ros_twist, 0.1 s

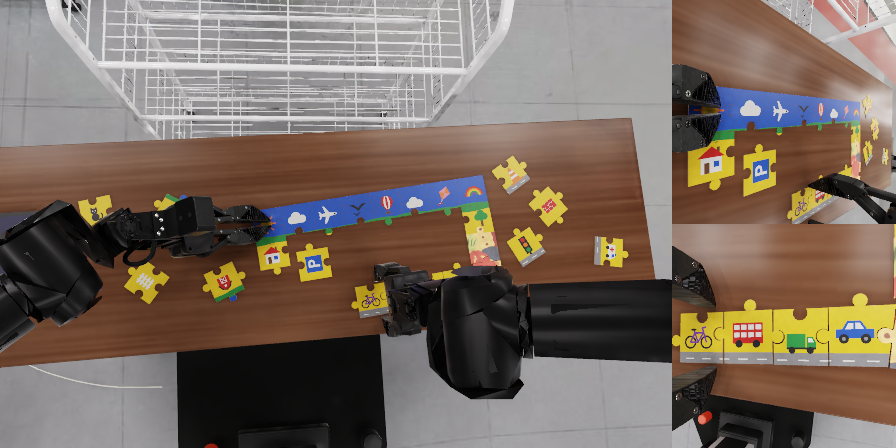R 273 -188 54, 1 12 -99, -99 -11 -2, 59. L 411 4 59, 8 -77 -63, -99 -10 -1, 6. Camera 301 -30 929, 12 -10 -99, -7 -99 9

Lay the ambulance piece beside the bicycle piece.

right_twist: {linear: {x: -0.006, y: -0.003, z: 0.040}, angular: {x: 0.00, y: 0.00, z: 0.00}}
right_gripper: {position: 0.067}
left_twist: {linear: {x: 0.001, y: 0.006, z: 0.000}, angular: {x: 0.00, y: 0.00, z: 0.00}}
left_gripper: {position: 0.005}
